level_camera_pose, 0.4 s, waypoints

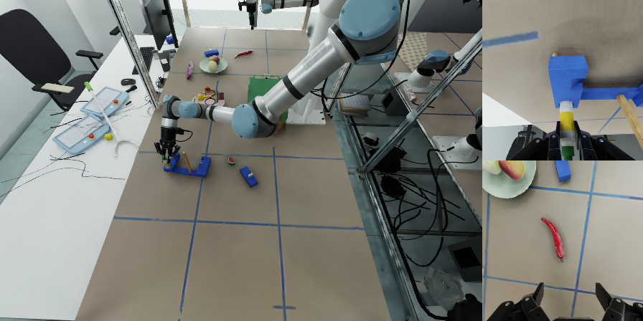R 92 796 1860, 7 100 -3, -9 3 100, 88. L -381 901 616, -14 71 -69, 98 0 -20, 26. Camera 996, 1 83 57, 100 -1 0
R523699715507600497491503600088 L405725404486571431598500480026

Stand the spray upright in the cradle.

L405727404486570430598499480000
